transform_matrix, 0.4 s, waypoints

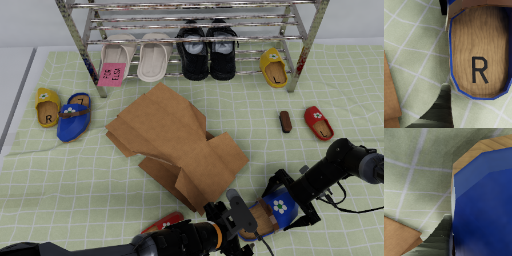R 223 -173 41, -26 54 -80, -91 -42 2, 87. L 173 -64 74, 27 -57 -78, -90 -43 1, 80. Camera 6 50 777, 54 -2 -84, -3 -100 0
right matrix: 0.327 -0.908 -0.264 0.223 -0.732 -0.420 0.537 -0.173 -0.598 0.017 -0.801 0.041; gripper: 0.087
left matrix: 0.341 -0.901 0.267 0.173 -0.701 -0.433 -0.566 -0.064 0.626 0.006 -0.780 0.074; gripper: 0.080

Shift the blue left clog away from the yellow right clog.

right matrix: 0.349 -0.888 -0.299 0.224 -0.709 -0.459 0.535 -0.178 -0.612 0.026 -0.790 0.032; gripper: 0.046
left matrix: 0.342 -0.901 0.267 0.173 -0.705 -0.434 -0.561 -0.064 0.622 0.004 -0.783 0.075; gripper: 0.079
